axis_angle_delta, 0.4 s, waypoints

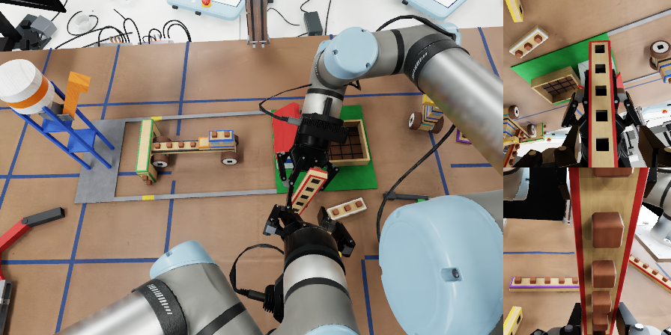R 406 -81 176, -86 27 -44, 21 96 17, 31. L 358 -84 274, 72 -5 -69, 24 95 19, 55. Camera 192 -19 828, 41 5 -91, 0 -100 -5

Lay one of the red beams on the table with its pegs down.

right position: 0.0 0.0 0.0; gripper: 0.0
left position: 3.4 -0.7 -3.2; rotation: -0.34 -0.67 0.66 1.4; gripper: 5.5
